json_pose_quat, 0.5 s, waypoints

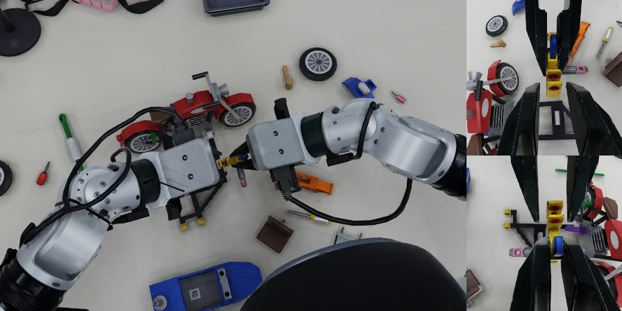R 264 -8 129, 18 79 -59, 96 -1 27, 8. L 262 21 137, 16 -79 -59, -96 0 -27, 22. Camera 76 54 684, 33 -10 -94, -28 -96 0
{"right": {"position": [0.264, -0.008, 0.129], "rotation": [0.217, -0.590, -0.669, -0.397], "gripper": 0.008}, "left": {"position": [0.262, 0.021, 0.137], "rotation": [0.224, 0.586, -0.671, 0.396], "gripper": 0.022}}

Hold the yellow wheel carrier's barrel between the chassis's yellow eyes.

{"right": {"gripper": 0.000}, "left": {"position": [0.263, 0.015, 0.133], "rotation": [0.223, 0.586, -0.671, 0.396], "gripper": 0.023}}
